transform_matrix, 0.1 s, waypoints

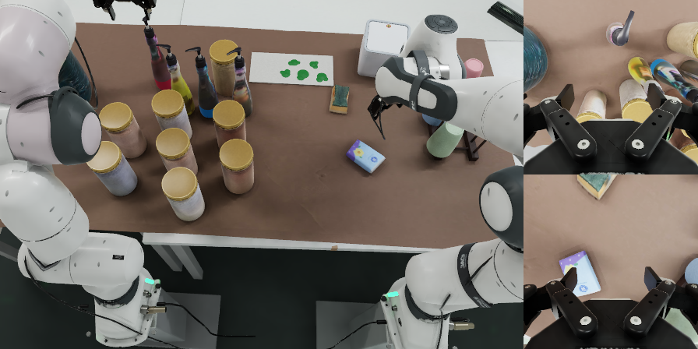R 488 -311 137, 5 6 -100, 53 -85 -2, 88. L 614 396 330, 2 1 -100, 6 -100 -1, 87. Camera -196 18 1077, 44 2 -90, 5 -100 0
right matrix: 0.848 0.527 0.053 0.488 0.524 -0.850 0.057 -0.311 0.075 -0.021 -0.997 0.137; gripper: 0.088
left matrix: 0.998 0.055 0.021 0.614 0.055 -0.998 0.012 0.396 0.022 -0.010 -1.000 0.330; gripper: 0.087

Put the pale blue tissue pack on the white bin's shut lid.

right matrix: 0.704 0.705 0.093 0.433 0.696 -0.710 0.108 -0.292 0.142 -0.011 -0.990 0.092
